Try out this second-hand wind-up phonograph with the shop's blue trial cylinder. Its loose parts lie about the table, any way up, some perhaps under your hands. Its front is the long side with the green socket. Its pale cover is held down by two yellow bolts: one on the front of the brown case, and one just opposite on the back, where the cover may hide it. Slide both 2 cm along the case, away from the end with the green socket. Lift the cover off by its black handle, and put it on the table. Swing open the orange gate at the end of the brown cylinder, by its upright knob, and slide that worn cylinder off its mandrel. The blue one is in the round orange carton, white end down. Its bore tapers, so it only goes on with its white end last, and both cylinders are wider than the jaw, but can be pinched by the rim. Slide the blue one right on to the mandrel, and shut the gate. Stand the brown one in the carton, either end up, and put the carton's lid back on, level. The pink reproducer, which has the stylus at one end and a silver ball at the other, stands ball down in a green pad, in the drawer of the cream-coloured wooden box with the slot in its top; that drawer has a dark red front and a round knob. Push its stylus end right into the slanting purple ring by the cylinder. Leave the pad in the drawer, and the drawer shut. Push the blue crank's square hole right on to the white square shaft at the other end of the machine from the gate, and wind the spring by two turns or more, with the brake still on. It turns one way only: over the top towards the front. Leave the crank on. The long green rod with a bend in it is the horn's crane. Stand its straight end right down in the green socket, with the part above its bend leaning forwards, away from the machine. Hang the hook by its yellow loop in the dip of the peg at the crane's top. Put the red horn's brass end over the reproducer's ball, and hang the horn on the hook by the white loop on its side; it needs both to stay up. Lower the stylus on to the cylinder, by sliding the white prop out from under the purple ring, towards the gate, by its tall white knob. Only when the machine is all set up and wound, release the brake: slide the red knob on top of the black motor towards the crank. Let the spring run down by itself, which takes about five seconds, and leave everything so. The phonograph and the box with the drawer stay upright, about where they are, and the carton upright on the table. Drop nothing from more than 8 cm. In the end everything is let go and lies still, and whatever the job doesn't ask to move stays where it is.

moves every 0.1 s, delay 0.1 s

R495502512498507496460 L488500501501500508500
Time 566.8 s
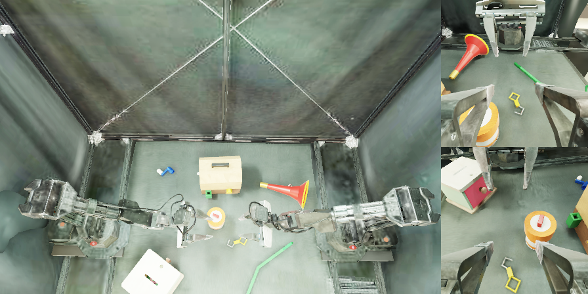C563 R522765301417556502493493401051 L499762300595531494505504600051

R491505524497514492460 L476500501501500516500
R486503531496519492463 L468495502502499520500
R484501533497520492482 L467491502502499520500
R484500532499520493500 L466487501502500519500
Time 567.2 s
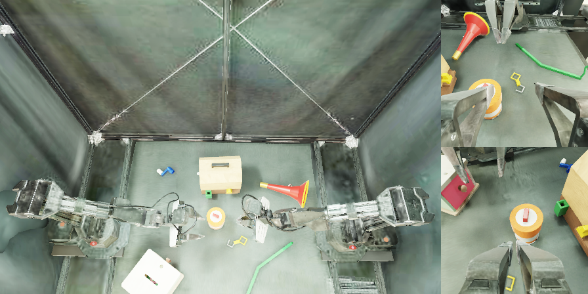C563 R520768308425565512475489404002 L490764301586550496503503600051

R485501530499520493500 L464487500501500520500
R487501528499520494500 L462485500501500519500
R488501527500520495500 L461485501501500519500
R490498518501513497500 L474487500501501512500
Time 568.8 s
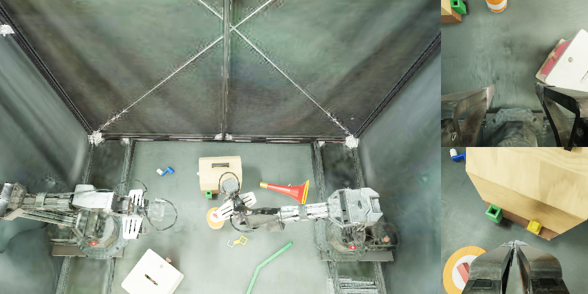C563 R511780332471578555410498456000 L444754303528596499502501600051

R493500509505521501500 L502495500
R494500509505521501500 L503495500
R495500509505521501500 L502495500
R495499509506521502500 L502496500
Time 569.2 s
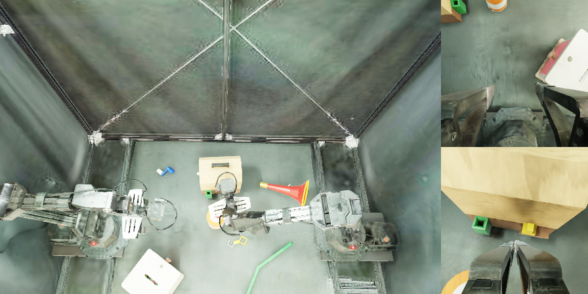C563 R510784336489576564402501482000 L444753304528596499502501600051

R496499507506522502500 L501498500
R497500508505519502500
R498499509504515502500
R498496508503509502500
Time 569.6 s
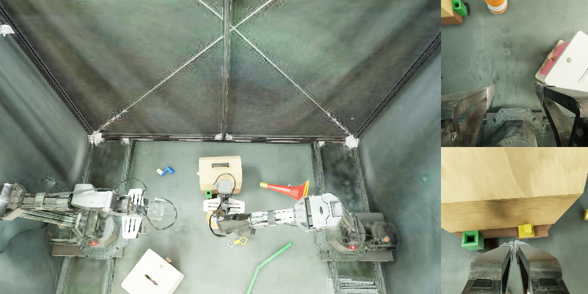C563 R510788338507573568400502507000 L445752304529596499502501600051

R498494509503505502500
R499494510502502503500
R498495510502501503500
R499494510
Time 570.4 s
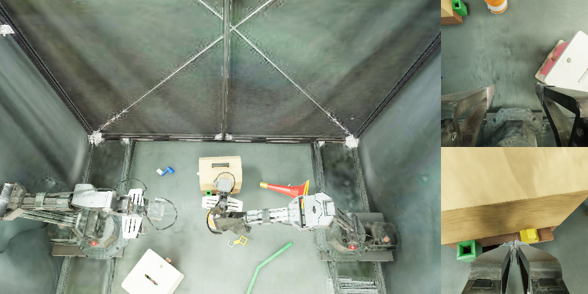C563 R510792342510572568401501513000 L445752304528596499502501600051

R500491504
R500491504
R500492503
R499492501
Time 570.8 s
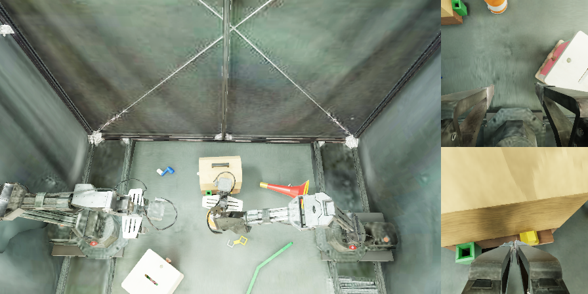C563 R510792343510572569401501513000 L445752304528596499502501600051

R499493501
R499494501
R499495501
R500497500
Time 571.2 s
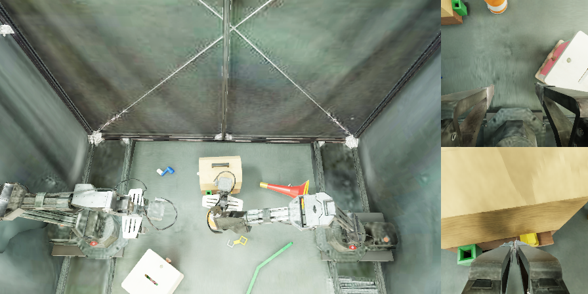C563 R510791343509571570401500513000 L445752304528596499502501600051

hold
hold
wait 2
R502500500
R504498501
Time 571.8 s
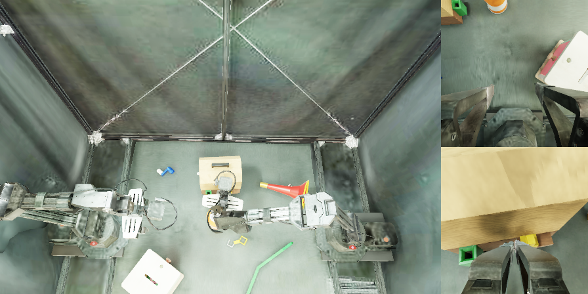C563 R510790343509571570401500513000 L445752304528596499502501600051

R504499501
R502499501
hold
hold
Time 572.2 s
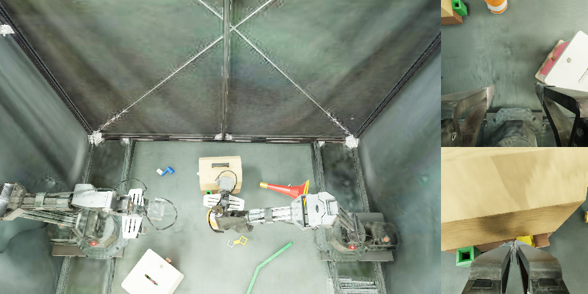C563 R511789343509571570401500513000 L445752304528596499502501600051

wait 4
R503501500
R505501500
R508501500
R509500500
R509500501
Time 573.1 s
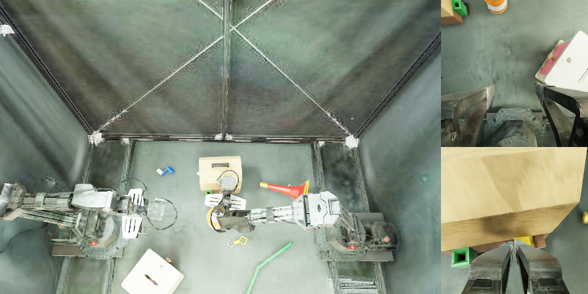C563 R513789343509571570401500513000 L445752304528596499502501600051

R509501501
R507501501
R507501501
R508501500
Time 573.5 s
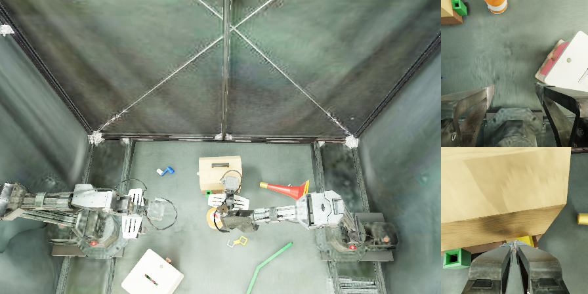C563 R516789343509571570401499513000 L445752304528596499502501600051

R507500501
R505501501
R502501501
R502502501
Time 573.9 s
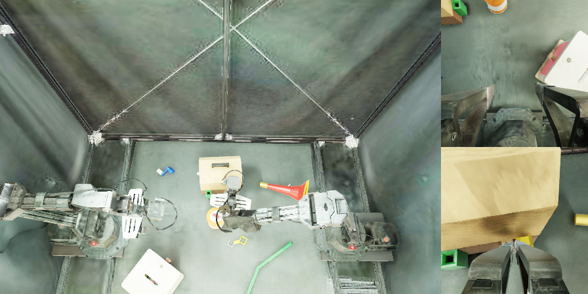C563 R517789343508571570401499513000 L445752304528596499502501600051

R503503501
R502502501
R502502501
R502502501
R502502501
R502502501
R502502501
R502502501
R501501501
hold
R502502500
R502502501
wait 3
R498498497 L512498509502505501460
R496495494 L524496518504510501460
R495493492 L530496523505511501463
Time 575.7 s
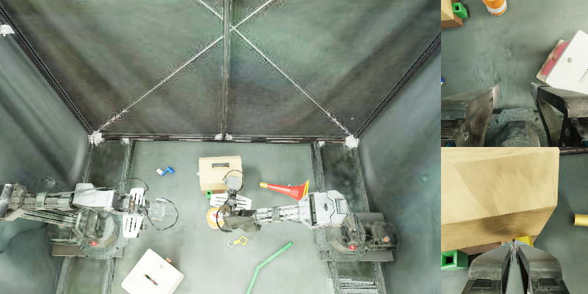C563 R518789343509571570401499514000 L447751305528596499507499600028

R493488486 L531495524504512501483
R491484481499496500500 L531495525503513502500
R490481478499495500500 L530495526503512502500
R491480479497490500500 L529495527503513501500
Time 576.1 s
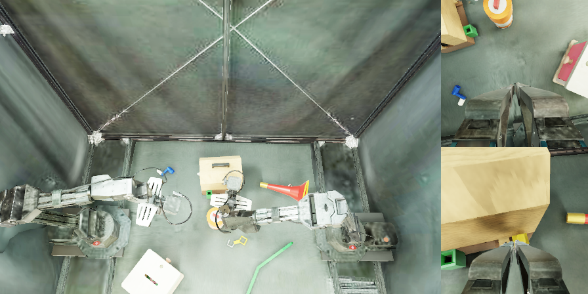C563 R519787342513571569401503516000 L457750314526597500524494597000

R492479481495486500500 L528495528502514501500
R493480484494484500500 L526495529501513501500
R498481483494483499500 L525495530501513500500
R501481483494483499500 L524495531501513500500
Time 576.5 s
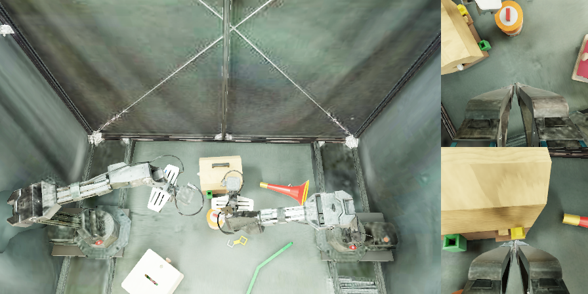C563 R519783338508575566400508503000 L467749325524597498541491591000

R502481484495483500500 L523495530501513500500
R503481483495483500500 L523496531501514499500
R505481482494483499500 L522496532500514498500
R505481482494483499500 L520496532500513498500
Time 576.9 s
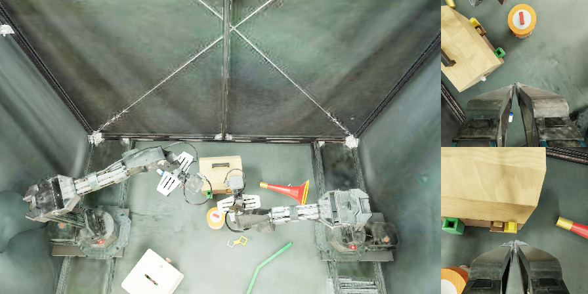C563 R523779335501580561402512486000 L475748336523597496557490581000

R507482481495483499500 L519497533500513498500
R509482481495482499500 L519498533500514498500
R508482482495483500500 L517498530500513497500
R509482480495482500500 L516500531500514497500
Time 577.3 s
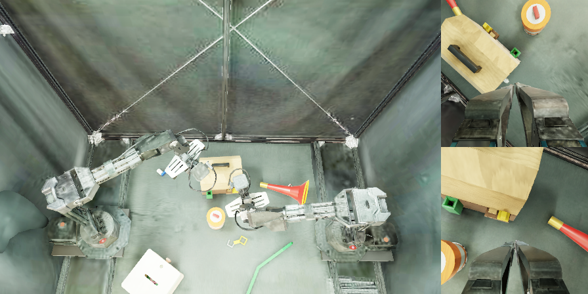C563 R528774331495584554406515468000 L482748348524597492571488570000

R511483479495481499500 L517501531500515496500
R509485481495483499500 L515501528500513497500
R510485480495483500500 L515503528500513496500
R512484478495481500500 L516505529500516495500
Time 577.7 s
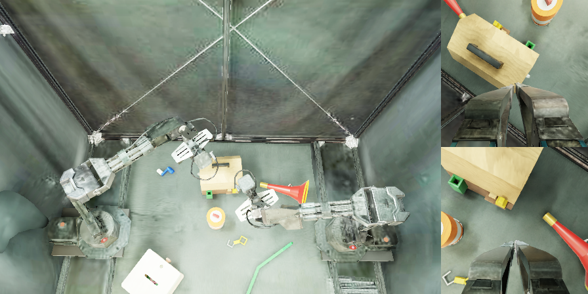C563 R534769327489587547414516451000 L488750360525596489582485556000

R509486480496483500500 L513505524500513496500
R510487480496483500500 L512507524499513496500
R513487478496480499500 L515511525499516495500
R510488480496483500500 L511508520499512495500
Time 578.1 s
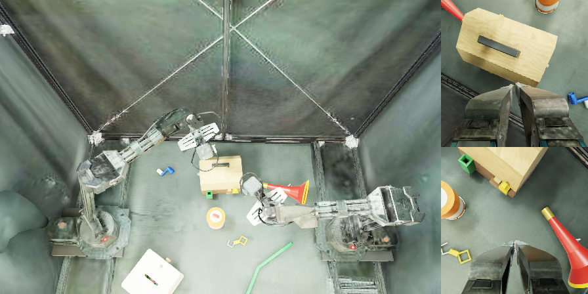C563 R541765323484590540426515435000 L494755370526595484590482539000

R511488479496483501500 L511511519499513495500
R515488477495480500500 L514515518499516494500
R511490480496484500500 L511512513499512495500
R512490480496484500500 L510515510499513495500
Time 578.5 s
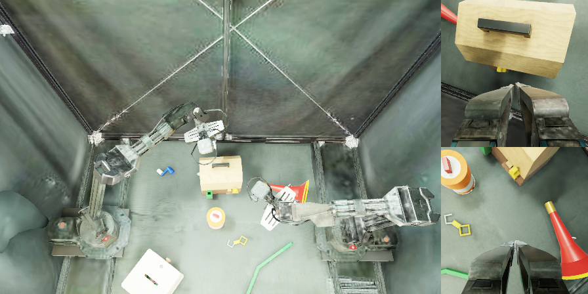C563 R548761318478593531440512421000 L498763377527594478595478523000

R516490478496480500500 L512519510498516494500
R511491481497483501500 L510515507498512495500
R514491480496483501500 L510516503497512495500
R517490478496480500500 L512521499497515494500
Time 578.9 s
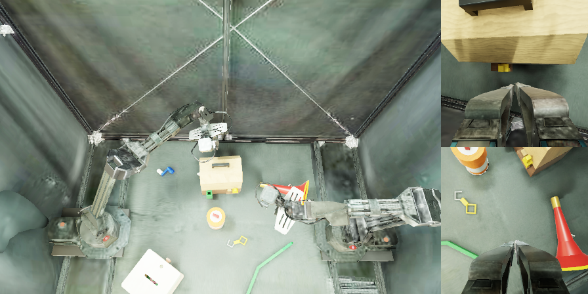C563 R555758313475594523455509411000 L502772381527592472596474507000

R513492482497484500500 L509516497497512496500
R515491481496483500500 L508513495497510496500
R518490480496481500500 L508511493497510496500
R513492483496485501500 L506506493498508496500
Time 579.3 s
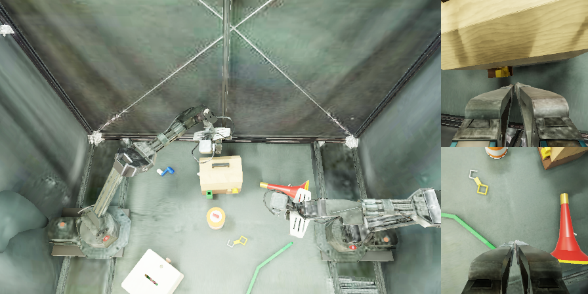C563 R563755307473595513474506404000 L505782381526590464595470494000

R511494485496487500500 L505502492499506497500
R510494486497487500500 L505499491499504497500
R510493487497487500500 L506500490499504498500
R507494488497489500500 L504500490499503498500
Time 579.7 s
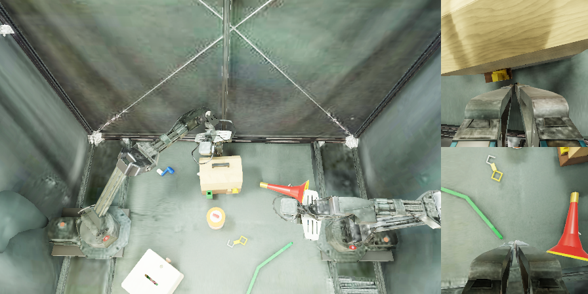C563 R569752303472596505489502401000 L506786380525589462594468488000

R503497491498492500500 L504498491499502498500
R498498494499495500500 L503498491
R495499495499496500500 L503499491
R494499496500497501500 L503499491
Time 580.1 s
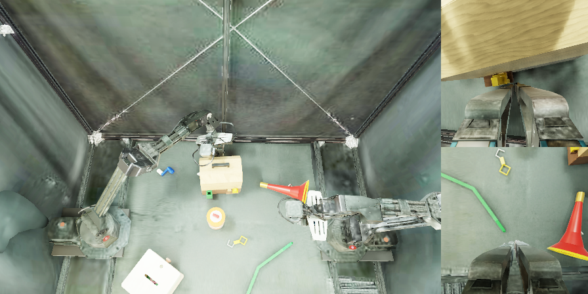C563 R572751302472596502495500400000 L507788379526589461594467487000

R493499496 L503499490
R493499495 L503501490
R494499496 L503500490
R495499498 L503495491
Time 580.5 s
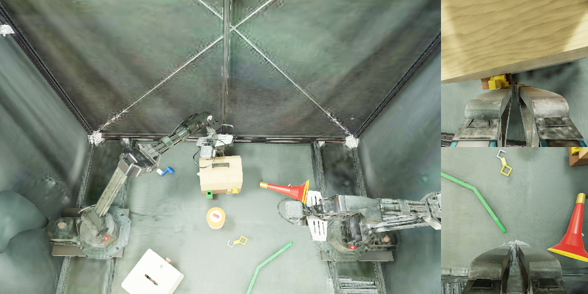C563 R572751301472596501497500400000 L508791378526589461594467487000

R497499499 L502494492
R498498499 L501493493
R499498499 L501493494
L501492494
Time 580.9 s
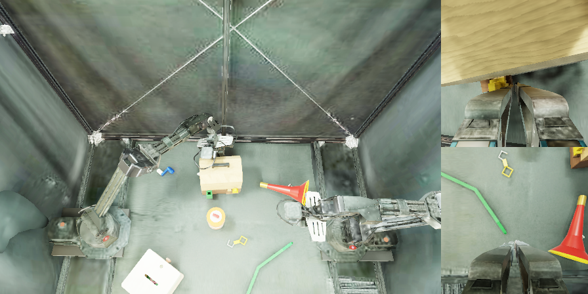C563 R571751301471596501498500400000 L508792377526589461594467487000

L501492494
L501492495
L501492496
L501491499
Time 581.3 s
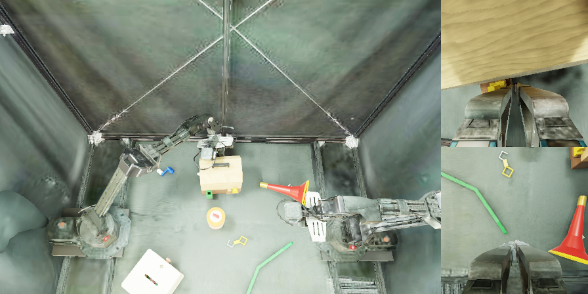C563 R571751301471596501498500400000 L508792376525588460594467487000

L501491500
L501494501
L501496501
L500498500
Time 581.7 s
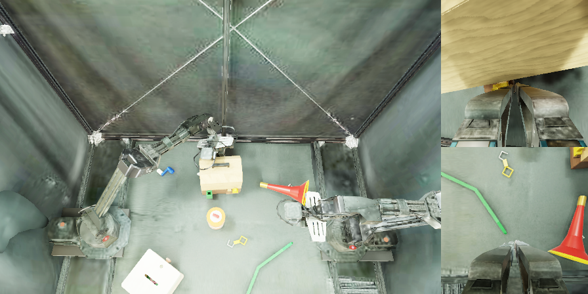C563 R571751301471596501498500400000 L508790376526588460593467487000

L501498501
hold
hold
hold
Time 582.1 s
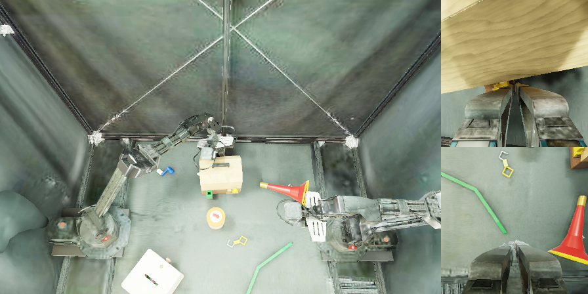C563 R571751301471596501498500400000 L508790376526588460593467487000

hold
L503498501
L506495501
L505498501
L503504500
L501508500
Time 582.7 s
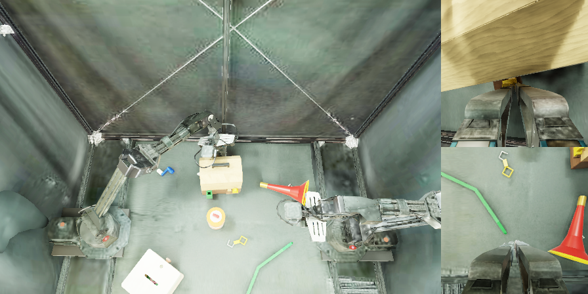C563 R571751301471596501498500400000 L510786376527588461593465485000

L499510500
L499511500
L499511499
L499511499
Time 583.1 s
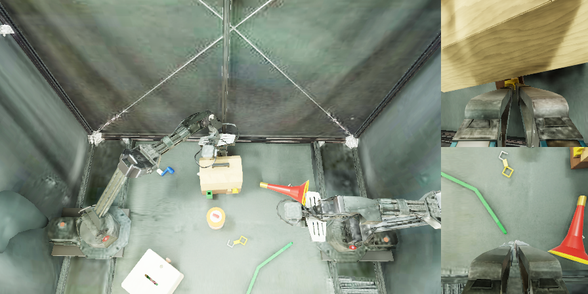C563 R571751301471596501498500400000 L510786376527588461593465485000

L499508499
L502505501
L504504500
L507501501
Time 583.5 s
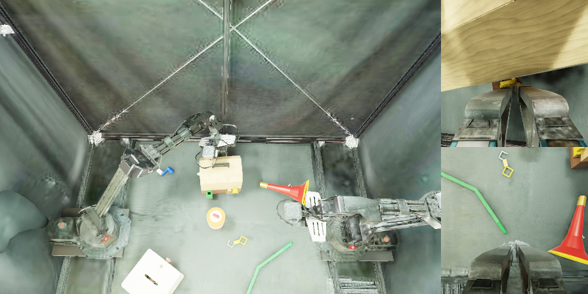C563 R571751301471596501498500400000 L510788376526588460593466486000

L509500500
L507500499
L507499498
L508499499
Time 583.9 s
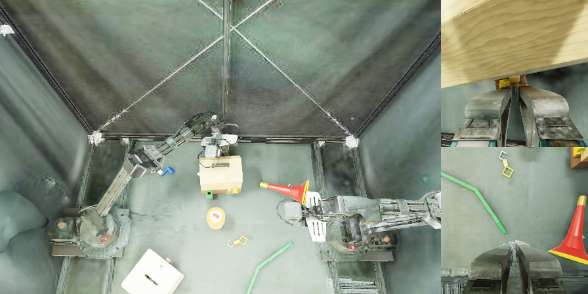C563 R571751301471596501498500400000 L513788377526588460593466487000

L508499498
L508499498
L509499499
L508499498
